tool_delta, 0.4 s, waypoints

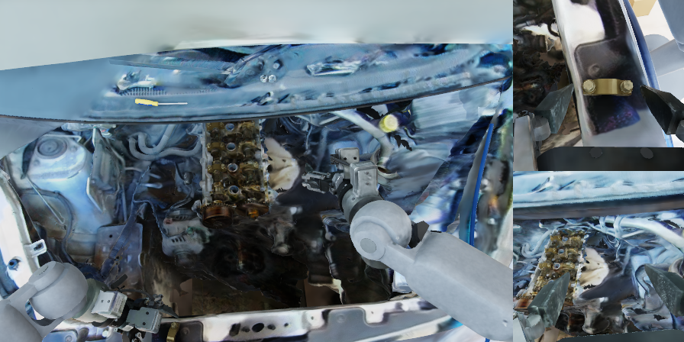R 144 844 507, -17 58 80, 98 1 21, 88. L -206 1018 167, 55 83 -11, -20 0 -98, 78. Camera 1960, -1 87 50, 100 1 0

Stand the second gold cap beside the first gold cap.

L522493468503501497499
